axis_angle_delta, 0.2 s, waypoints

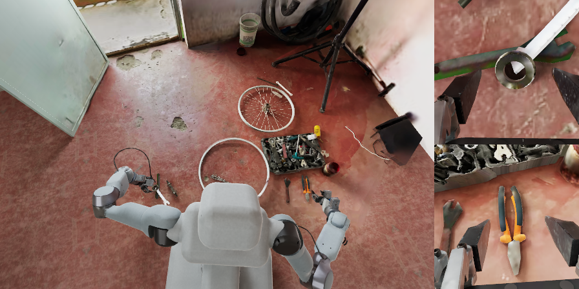R 292 -618 153, 68 0 -73, 0 -100 0, 58. L 276 503 49, -2 -34 -94, -100 5 0, 70. Camera -21 31 1557, 40 2 -92, 6 -100 0

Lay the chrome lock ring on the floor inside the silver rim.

right position: 0.0 0.0 0.0; rotation: 0.57 0.23 0.78 0.9; gripper: 5.8
left position: -0.1 -0.1 -1.1; rotation: 0.18 -0.49 0.86 0.6; gripper: 6.9
